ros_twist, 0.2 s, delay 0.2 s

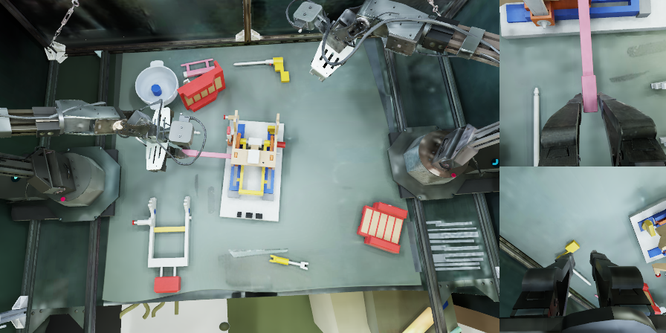R 215 -170 173, 15 20 -97, -79 62 1, 16. L 54 179 74, -7 -48 -87, -99 14 0, 15. Camera -204 20 861, 26 -1 -97, -6 -100 -1

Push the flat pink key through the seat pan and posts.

right_twist: {linear: {x: 0.000, y: 0.000, z: 0.000}, angular: {x: 0.00, y: 0.00, z: 0.00}}
right_gripper: {position: 0.016}
left_twist: {linear: {x: -0.006, y: -0.055, z: 0.003}, angular: {x: 0.00, y: 0.00, z: 0.00}}
left_gripper: {position: 0.000}
